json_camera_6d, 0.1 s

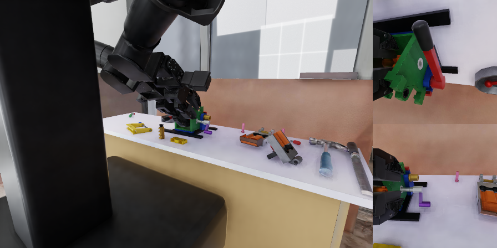R 33 -49 713, 45 43 79, -33 90 -30, 18. L 15 -20 792, 62 48 62, 34 -88 34, 16. Camera 231, 0 -97 -25
{"right": {"position": [0.033, -0.049, 0.713], "rotation": [0.834, 0.121, -0.538, -0.325, 0.896, -0.302], "gripper": 0.018}, "left": {"position": [0.015, -0.020, 0.792], "rotation": [-0.707, -0.001, 0.708, 0.337, -0.880, 0.336], "gripper": 0.016}}

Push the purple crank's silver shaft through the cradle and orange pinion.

{"right": {"position": [0.033, -0.050, 0.714], "rotation": [0.834, 0.119, -0.539, -0.320, 0.900, -0.297], "gripper": 0.000}, "left": {"position": [0.015, -0.020, 0.792], "rotation": [-0.706, -0.002, 0.708, 0.338, -0.880, 0.335], "gripper": 0.000}}
